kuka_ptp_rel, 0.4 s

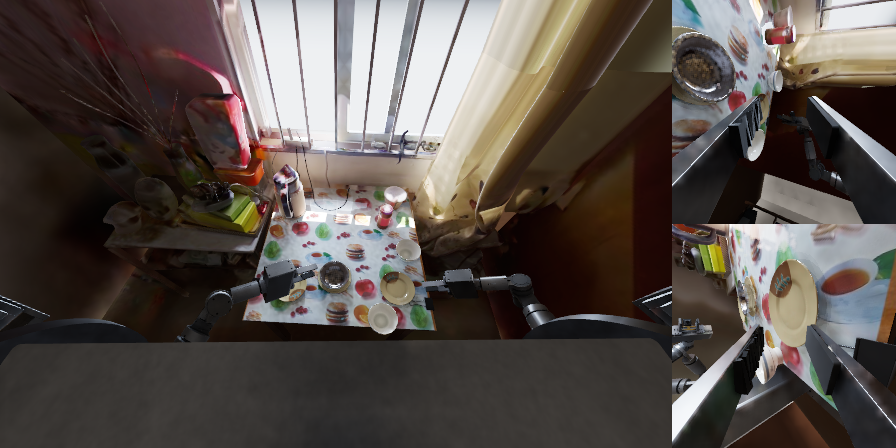R joints 84 -64 -70 -66 80 79 -16, 397 -370 90, 15 83 -53, -10 -52 -85, 36. L joints 98 101 -78 -99 -35 43 -32, 403 81 233, 44 -84 -30, 14 -27 95, 40. Torso joints 225. Base. Camera 62 2 976, 59 -1 -81, -1 -100 0

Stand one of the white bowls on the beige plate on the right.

R: PTP_REL {A1 6.23, A2 -0.66, A3 -2.75, A4 -2.67, A5 -13.36, A6 3.40, A7 13.73}
L: GRIP(40.1)
SET_base({forward 0.0, left 0.0, turn_left -0.12})
